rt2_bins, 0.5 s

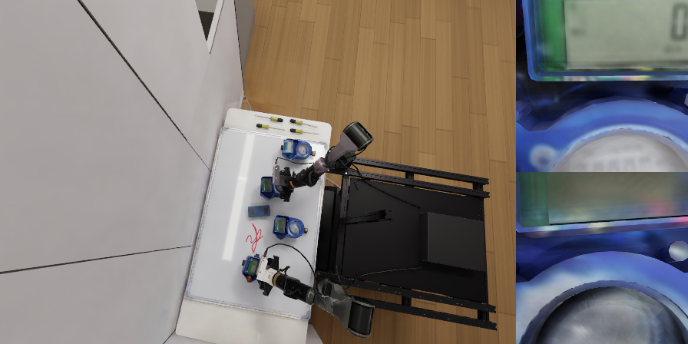R 283 -117 92, 47 8 -88, 12 -99 -3, 85. L 297 277 90, 49 -7 -87, -14 -99 0, 82. Camera 342 119 1288, 4 -24 -97, -99 -16 0

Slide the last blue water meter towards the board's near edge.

0 86 128 126 129 130 114 143 85 124 126 125 130 143 152
